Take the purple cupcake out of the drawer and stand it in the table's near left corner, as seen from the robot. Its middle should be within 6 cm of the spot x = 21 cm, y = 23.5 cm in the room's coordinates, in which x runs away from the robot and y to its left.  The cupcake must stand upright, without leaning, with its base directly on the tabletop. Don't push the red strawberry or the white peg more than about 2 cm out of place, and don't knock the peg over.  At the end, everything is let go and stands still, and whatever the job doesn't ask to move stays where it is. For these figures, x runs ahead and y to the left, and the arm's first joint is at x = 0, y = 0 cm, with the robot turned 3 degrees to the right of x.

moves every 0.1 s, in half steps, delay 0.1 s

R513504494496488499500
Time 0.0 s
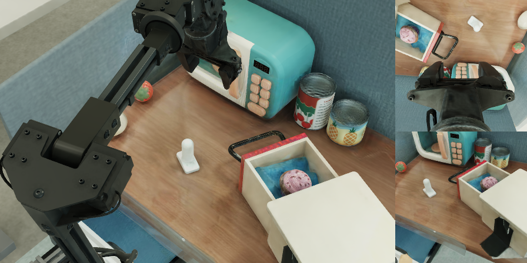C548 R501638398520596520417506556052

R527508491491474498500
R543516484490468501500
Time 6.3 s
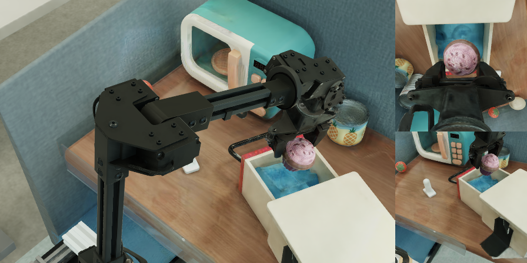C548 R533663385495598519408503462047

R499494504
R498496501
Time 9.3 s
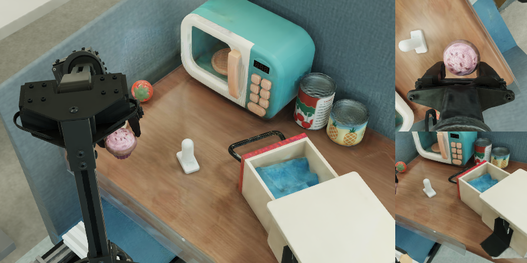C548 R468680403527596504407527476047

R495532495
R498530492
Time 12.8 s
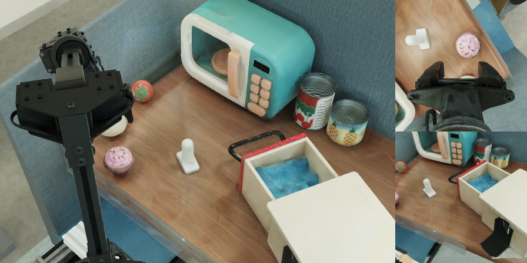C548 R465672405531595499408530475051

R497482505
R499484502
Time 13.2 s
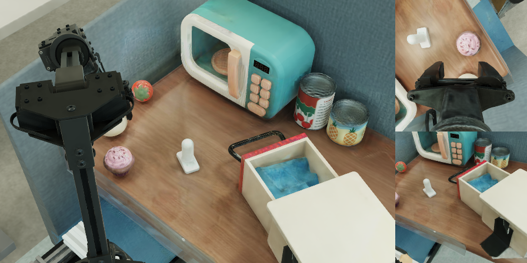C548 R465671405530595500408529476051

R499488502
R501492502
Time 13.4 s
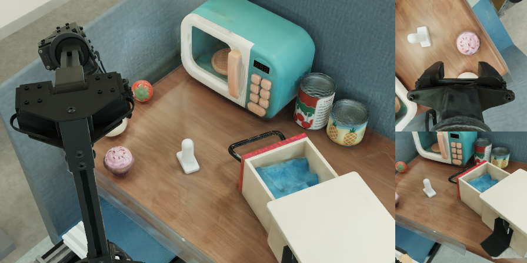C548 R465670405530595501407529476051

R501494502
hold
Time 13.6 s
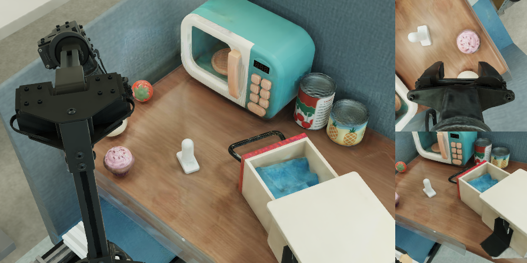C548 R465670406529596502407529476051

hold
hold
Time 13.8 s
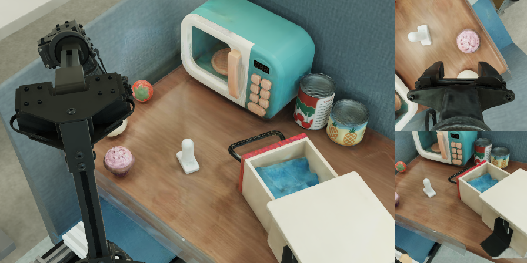C548 R465669406529596502407529476051

hold
hold
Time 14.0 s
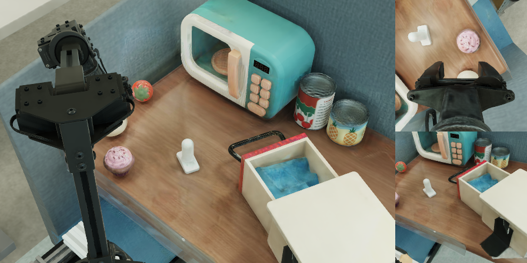C548 R465669406529596502407529476051

hold
hold
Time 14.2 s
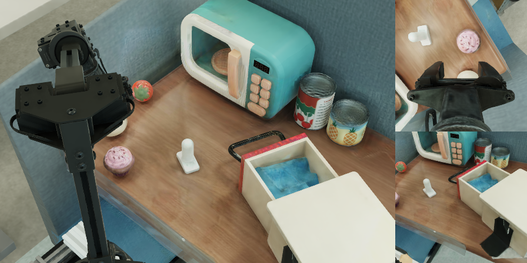C548 R465669406529596502407529476051

hold
hold
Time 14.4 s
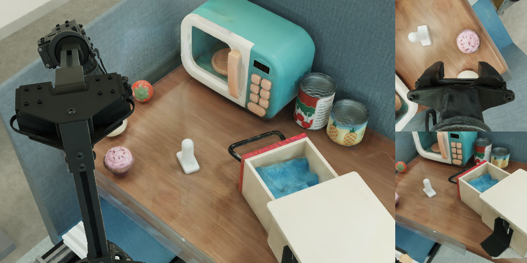C548 R465669406529596502407529476051

hold
hold
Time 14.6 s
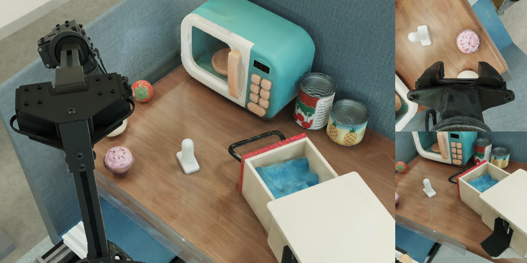C548 R465669406529596502407529476051

hold
hold
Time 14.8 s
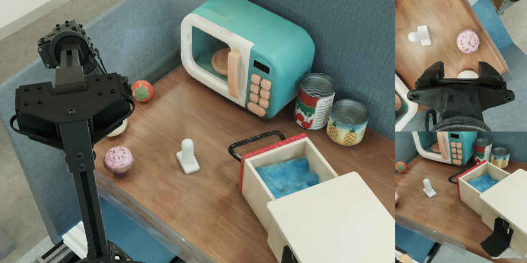C548 R465669406529596502407529476051

done
